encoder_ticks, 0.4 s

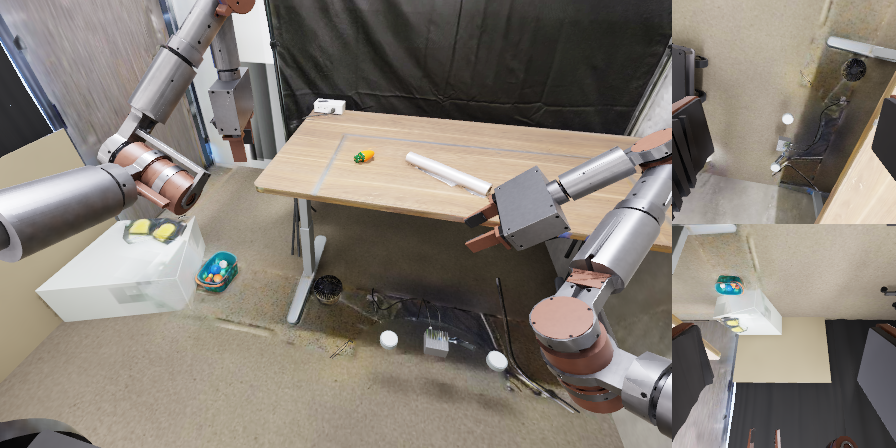R joints -32 114 143 -85 -13 126 77, 665 -130 177, 0 67 -74, -100 1 0, 64. L joints -166 -80 111 -62 -33 131 -137, 726 374 265, 0 0 -100, 97 26 0, 72. Torso joints 504. Base. Head 14 40. Camera 146 20 592, 74 18 -65, 24 -97 0
1683,3347,3680,1077,1901,3477,2920,64,161,1133,3313,1345,1670,3539,491,72,504,0,0,2048,2209,2502

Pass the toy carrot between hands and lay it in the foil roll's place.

1683,3347,3680,1077,1901,3477,2920,63,161,1133,3313,1345,1671,3539,491,72,504,17,-6,2048,2209,2502
